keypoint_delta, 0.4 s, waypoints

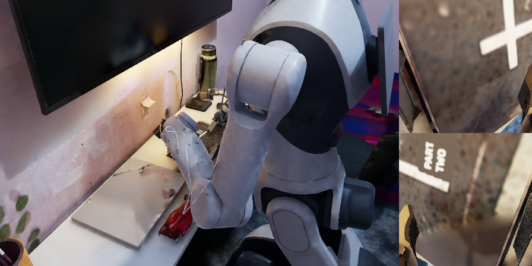R 54 721 1052, -59 76 -26, 33 52 79, 85. L -37 722 924, 8 77 63, 66 -51 55, 86. Camera 772, 0 57 82, 100 0 0

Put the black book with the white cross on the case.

R493500489504504503501498496 L508500510498501497502496505
